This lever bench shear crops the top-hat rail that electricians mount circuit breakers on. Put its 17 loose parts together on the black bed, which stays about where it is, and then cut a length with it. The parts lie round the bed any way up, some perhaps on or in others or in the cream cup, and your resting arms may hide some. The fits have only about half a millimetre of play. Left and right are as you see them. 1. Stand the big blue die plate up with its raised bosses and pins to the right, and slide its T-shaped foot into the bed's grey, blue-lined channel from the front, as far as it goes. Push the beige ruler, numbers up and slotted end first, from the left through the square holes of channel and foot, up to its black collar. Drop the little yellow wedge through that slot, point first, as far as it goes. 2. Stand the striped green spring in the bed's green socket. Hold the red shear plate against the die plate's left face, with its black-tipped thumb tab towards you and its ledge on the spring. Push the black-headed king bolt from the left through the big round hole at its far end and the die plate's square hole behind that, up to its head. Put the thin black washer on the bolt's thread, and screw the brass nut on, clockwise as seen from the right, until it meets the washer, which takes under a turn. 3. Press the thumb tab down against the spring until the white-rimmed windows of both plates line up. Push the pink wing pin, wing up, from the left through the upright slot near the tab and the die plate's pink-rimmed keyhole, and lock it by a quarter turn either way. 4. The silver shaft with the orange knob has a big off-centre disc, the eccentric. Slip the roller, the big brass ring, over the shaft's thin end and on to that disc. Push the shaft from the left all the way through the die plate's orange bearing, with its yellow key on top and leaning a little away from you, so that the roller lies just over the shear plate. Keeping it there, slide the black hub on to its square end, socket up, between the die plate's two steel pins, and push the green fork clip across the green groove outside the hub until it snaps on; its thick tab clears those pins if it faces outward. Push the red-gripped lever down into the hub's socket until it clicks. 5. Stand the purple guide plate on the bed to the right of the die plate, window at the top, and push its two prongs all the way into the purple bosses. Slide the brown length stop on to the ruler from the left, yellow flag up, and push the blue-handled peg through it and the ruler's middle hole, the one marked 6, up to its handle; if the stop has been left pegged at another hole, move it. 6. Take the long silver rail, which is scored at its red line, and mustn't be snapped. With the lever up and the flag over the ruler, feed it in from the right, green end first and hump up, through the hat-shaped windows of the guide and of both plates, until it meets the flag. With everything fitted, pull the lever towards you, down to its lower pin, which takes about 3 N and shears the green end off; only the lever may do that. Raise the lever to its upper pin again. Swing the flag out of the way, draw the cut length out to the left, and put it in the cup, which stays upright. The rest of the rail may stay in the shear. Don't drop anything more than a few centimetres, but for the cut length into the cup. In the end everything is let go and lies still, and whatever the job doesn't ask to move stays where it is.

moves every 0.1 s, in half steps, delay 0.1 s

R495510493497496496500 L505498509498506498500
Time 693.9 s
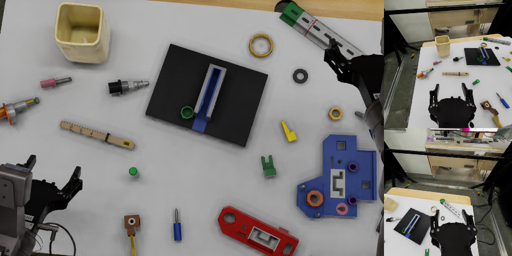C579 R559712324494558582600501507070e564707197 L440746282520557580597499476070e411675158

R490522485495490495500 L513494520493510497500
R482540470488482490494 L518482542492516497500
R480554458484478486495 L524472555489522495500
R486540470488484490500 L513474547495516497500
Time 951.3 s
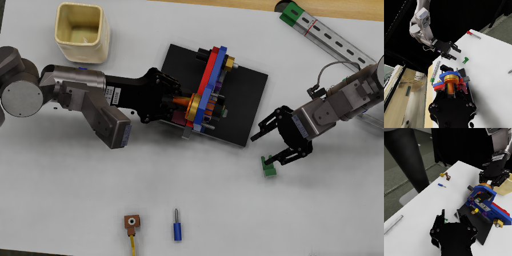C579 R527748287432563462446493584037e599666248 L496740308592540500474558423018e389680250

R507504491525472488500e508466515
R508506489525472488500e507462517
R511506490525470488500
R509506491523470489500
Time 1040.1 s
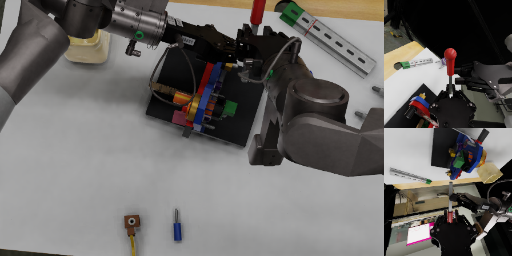C579 R521712329486572568402481500024e603644253 L520721321593534483513429431008e412680268

R497514508
R497512507
R500506502500500500476
R500502500502500500476
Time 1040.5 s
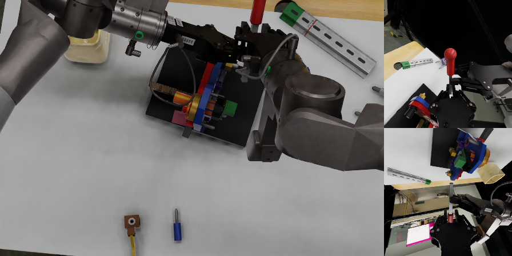C579 R521714330486572568402481500016e602645254 L520721321593534483513429431008e412680268

R500500500502500500485
R500500500500500500486
R500498502500500500492
R500498502500500500492
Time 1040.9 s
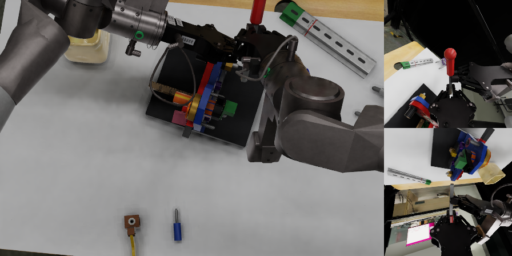C579 R521715330486572568402482500009e602645254 L520721321593534483513429431008e412680268

R500498502500500500492
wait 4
L500500500500500500514
L500500500500500500511
L500500500500500500509
hold
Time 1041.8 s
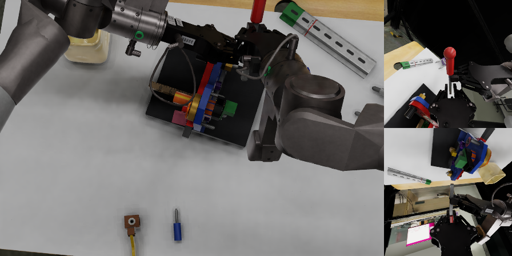C579 R521714330486572568402482500009e602645254 L520721321593534483513429431017e412680268

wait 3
L480494505
L463488507
L451484513
L451482513
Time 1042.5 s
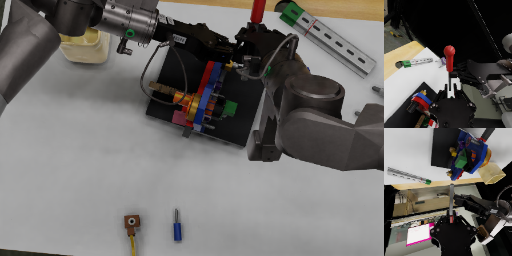C579 R521714330486572568402482500009e602645254 L515720322592534482513428431018e408679267

L464494501502496498500
L474506490502490498500
L459520480500482502500
L439522481503478506500
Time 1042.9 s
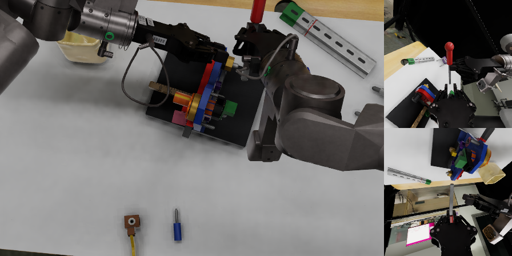C579 R521714330486572568402482500009e602645254 L508720320594534489518429432018e401679262

L452516489503484504500
L452512493503486506500
L437514499505482509500
L425518501506480513500
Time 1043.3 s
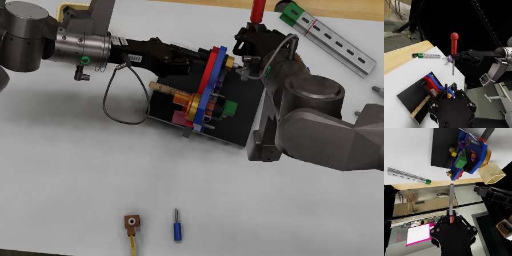C579 R521714330486572568402482500009e602645254 L496724319592539502530432433018e391680252

R490500497500498502492 L427518500506482513500e456494446
R481498495 L427514500506482513500e460492447
R477498491498496502492 L425516501506482515500
R462498485498492502492 L425514499507484517500
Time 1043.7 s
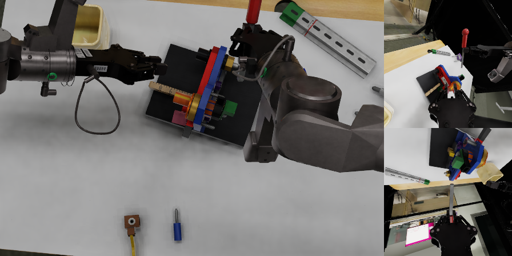C579 R518714329485571568402481498009e600645255 L482728319587548515545439435018e381677242

R449496481499490504492 L425512499505484518500
R440494478497488505492 L425510499505484518500
R436494477497488507492 L425508499507484517500
R432494473497488508492 L427506496507486517500
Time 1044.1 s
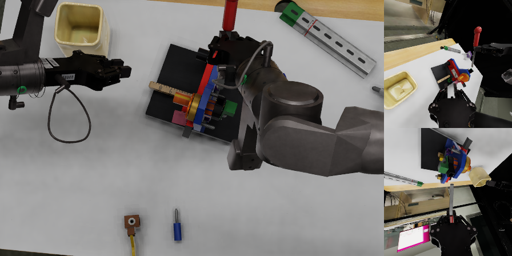C579 R507713325477572566403478491009e597646258 L467730319578557527560448439018e374670235

R429496470497488508492 L426506494505488518500
R455498482499492506492 L455502496504492512500
R455500480497494507492 L461500497503494510500e487482480
R442502476497494508492 L455500496504492512500e485476478
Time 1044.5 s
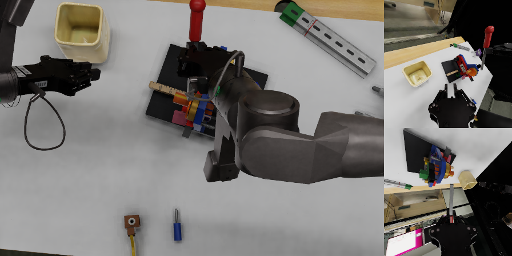C579 R497712321470571563405473486009e593648261 L457731318570563533568455442018e369663230

R429502470497490510492 L443502498504490516500
R457502480497494507492 L465500497501494510500
R459506482497496508492e482526505 L469498498501494508500
R446512475498496512492e477534505 L461496497504494512500
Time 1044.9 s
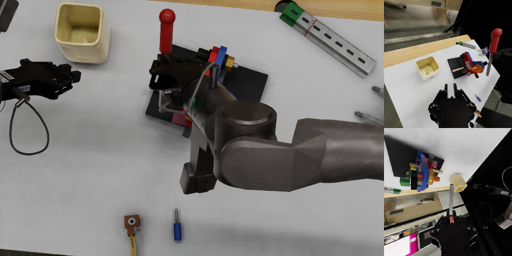C579 R486712317463570561408467481009e588651264 L448731317563568538574462445018e367658227

R445516471495496511492 L461498497504494512500
R450516475495498511492 L493494491498502500500
R450518477494498513492 L516490486493510493500
R469514484495498509492 L534480481488516488500
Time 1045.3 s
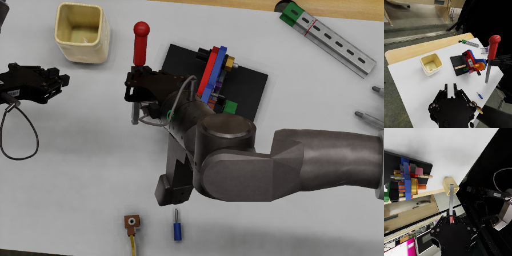C579 R475716311455568558411458480009e584655265 L446730314563569535574462444018e366655226

R491506495 L545470475484522484500
L547462473481522482506
L541460476481520482506
L522472487490512489500
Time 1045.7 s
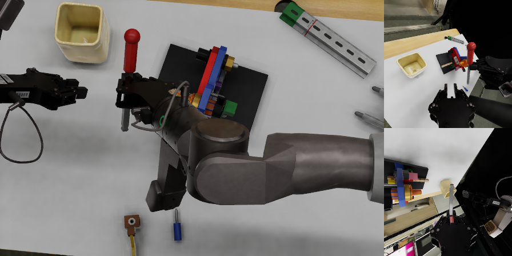C579 R474716311454568558412457481009e583657265 L456723307575564514558445440022e367658229

L515476492493508493500
L518474485491510491500
L519474489491510491500
L513480492493508493500
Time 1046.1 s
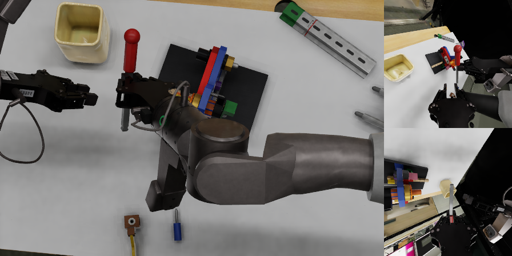C579 R474716311454568558412457481009e583657265 L460719304580560504550438440023e368660231

L509484495495504495500
L508494497
L512500498498502498500
L514500498
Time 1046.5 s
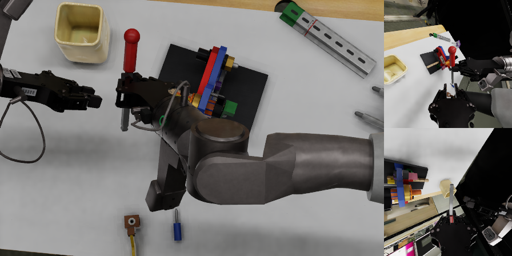C579 R474716311454568558412457481010e583657265 L462717303581558501547435441023e369662233

L512502500498502498500
L512502500
L510502501
L504500501e499492506
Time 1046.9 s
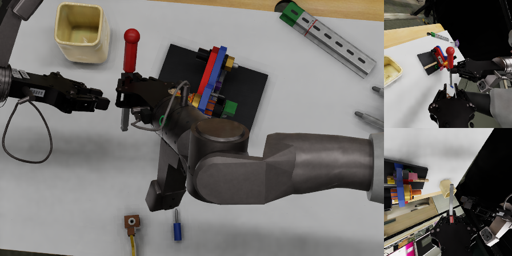C579 R474716311454568558412457481010e583657265 L464717302582557499546434441023e370663234

Le497490507
hold
hold
hold
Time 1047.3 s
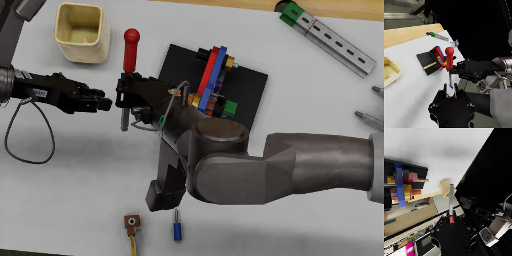C579 R474716311454568558412457481010e583657265 L465717302582557499546433441023e370663235

L510506501500500498500
L522514499500498498500
L516512500
L516508498
L518510499
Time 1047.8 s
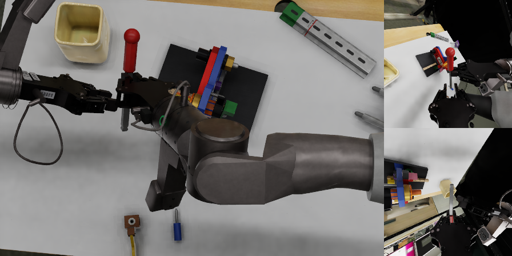C579 R474716311454568558412457481010e583657265 L468719302582557500546433441023e371665235

L518512497
L510508499
L508506499e501494508
L508508501e501494510
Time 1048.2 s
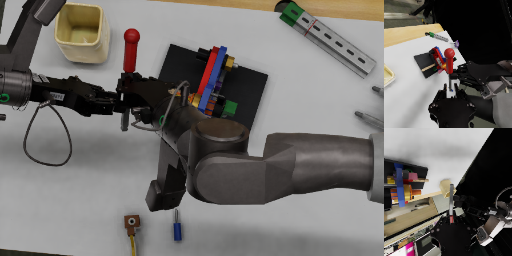C579 R474716311454568558412457481010e583657265 L471721302583556500545433442023e372666236

L508510501
L510508501
L510506501
L506504501498500498476
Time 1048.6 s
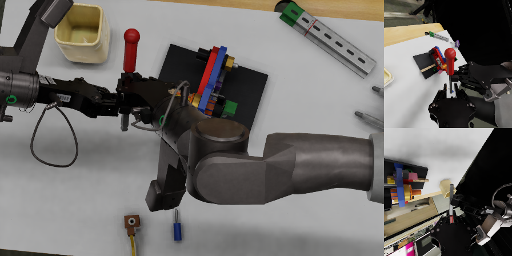C579 R474716311454568558412457481010e583657265 L473722302582557500546433441023e373666237

L502502502498500498476
L500500502500500500487
L500500500500500500492
L500500500500500500492
